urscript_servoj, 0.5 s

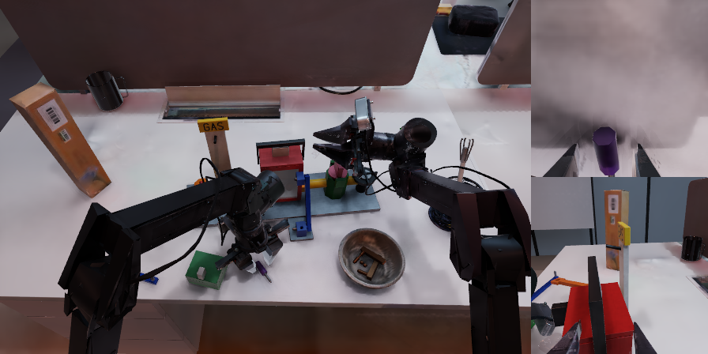R joints 6 138 99 65 -79 25, 517 -63 195, 4 100 8, 100 -4 -1, 29. L joints -35 121 94 -64 8 -70, 316 57 17, -13 -11 -98, 60 -80 1, 27. Camera 0 1 707, 63 7 -77, 6 -100 -4
servoj([0.0970, 2.4007, 1.7297, 1.1379, -1.3731, 0.4321]) # right
rq_move(170) # right
servoj([-0.6056, 2.1206, 1.6378, -1.1143, 0.1444, -1.2287]) # left
rq_move(178) # left

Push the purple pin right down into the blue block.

rq_move(167) # right
servoj([-0.6052, 2.1331, 1.6249, -1.0969, 0.1382, -1.2398]) # left
rq_move(255) # left
